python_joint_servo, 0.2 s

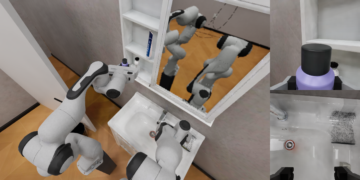R joints 1 4 -1 -141 2 151 39, 505 -219 177, 11 2 -99, 8 -100 -1, 54. L joints 22 -33 -9 -133 80 165 -43, 512 289 613, 85 49 -20, 50 -87 0, 42. Camera 49 -179 1224, 46 38 -81, 63 -77 0
right.servo_j([0.010, 0.078, -0.009, -2.453, 0.043, 2.641, 0.675])
right.gripper.move(0.054)
left.servo_j([0.377, -0.573, -0.164, -2.326, 1.390, 2.877, -0.743])
left.gripper.move(0.042)

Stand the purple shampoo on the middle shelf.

right.servo_j([0.018, 0.064, -0.002, -2.465, 0.038, 2.656, 0.695])
right.gripper.move(0.055)
left.servo_j([0.340, -0.561, -0.134, -2.295, 1.305, 2.863, -0.644])
left.gripper.move(0.031)
